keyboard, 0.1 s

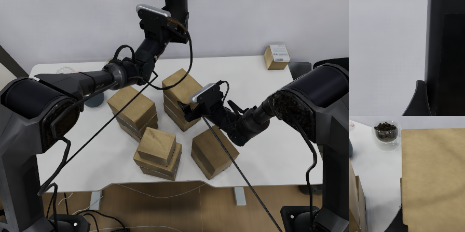R 36 595 397, -58 36 73, 79 0 62, 77. L -8 397 548, 46 -8 88, 89 0 -46, 62. Camera 770, -2 88 48, 100 3 0

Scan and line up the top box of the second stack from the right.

R> d4 r10 l1 x17 L> x17
